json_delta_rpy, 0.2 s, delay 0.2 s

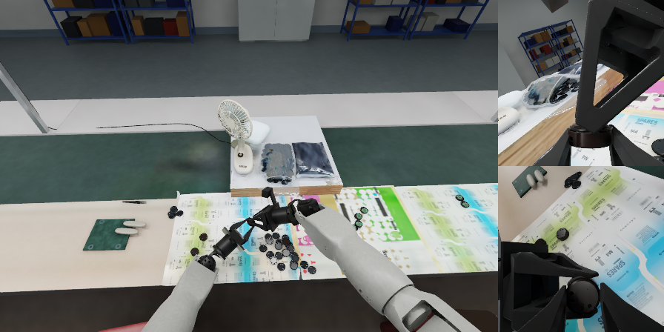R 632 43 128, 19 83 -53, 76 -46 -46, 28. L 630 56 108, 70 -71 10, -64 -67 -38, 29. Base. Camera 158 62 900, 69 0 -72, 0 -100 0

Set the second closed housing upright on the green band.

{"right": {"position": {"x": 0.0, "y": -0.2, "z": 0.0}, "rotation": {"roll": -0.1, "pitch": 0.0, "yaw": 0.1}, "grip": 0.20}, "left": {"position": {"x": 0.2, "y": -0.2, "z": 0.5}, "rotation": {"roll": -0.2, "pitch": 0.0, "yaw": 0.1}, "grip": 0.56}}
